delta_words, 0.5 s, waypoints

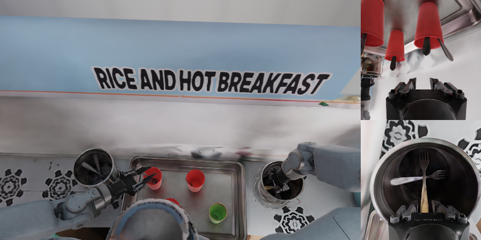R 325 1147 342, -21 98 -5, 25 0 -97, 30. L -122 1036 373, 73 39 56, -61 1 79, 31. Camera 1232, -1 87 50, 100 1 0

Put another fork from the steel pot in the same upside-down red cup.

R left 1 down 8 away 1 tipaway 0 close 30 L left 130 up 12 away 33 tipnear 15 ccw 26 tipleft 12 open 1
